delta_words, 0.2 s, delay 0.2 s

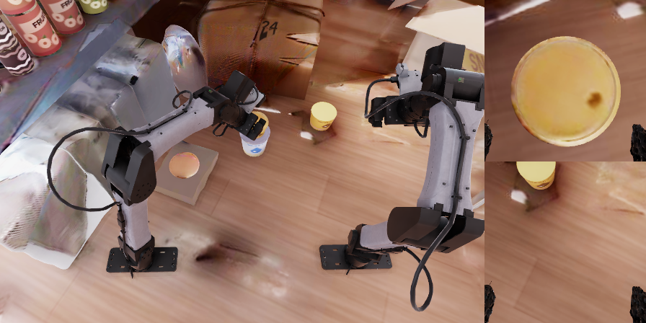R 370 581 476, 0 88 47, 100 0 1, 94. L 13 726 576, 34 84 43, 78 0 -63, 94. Camera 900, -1 86 52, 100 1 0

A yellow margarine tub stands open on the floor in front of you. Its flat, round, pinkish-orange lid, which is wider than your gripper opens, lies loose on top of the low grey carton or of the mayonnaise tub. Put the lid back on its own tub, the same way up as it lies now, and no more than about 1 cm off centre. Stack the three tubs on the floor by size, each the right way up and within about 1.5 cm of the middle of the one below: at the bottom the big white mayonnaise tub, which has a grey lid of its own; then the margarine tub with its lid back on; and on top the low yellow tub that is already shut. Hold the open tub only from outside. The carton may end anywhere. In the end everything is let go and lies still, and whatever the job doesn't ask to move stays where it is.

L right 16 down 20 away 17 tipaway 1
